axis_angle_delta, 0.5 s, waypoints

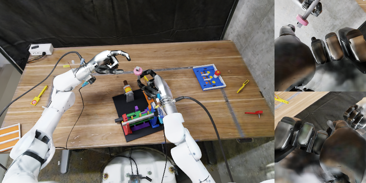R 500 -16 274, 56 78 -26, -82 57 -6, 9, tips -14 -156 235, -15 -173 236, 3 -143 142, 23 -147 143, 40 -148 124. L 523 40 336, -52 -85 -3, 84 -52 13, 51, tips -48 137 234, -48 198 234, -19 151 138, 1 153 133, 18 163 120. Camera 34 36 875, 55 -5 -83, -10 -100 0

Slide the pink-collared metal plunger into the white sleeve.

right position: 0.6 1.3 0.8; rotation: 0.80 -0.52 -0.31 2.3; gripper: 0.0; thumb: 0.0 0.0 0.0; index: 0.0 0.0 0.0; middle: 0.0 0.0 0.0; ring: 0.0 0.0 0.0
left position: 0.0 0.0 0.0; rotation: 0.96 -0.18 -0.19 0.1; gripper: 5.3; thumb: 0.0 0.0 0.0; index: 0.0 -0.1 0.0; middle: 0.0 0.0 0.0
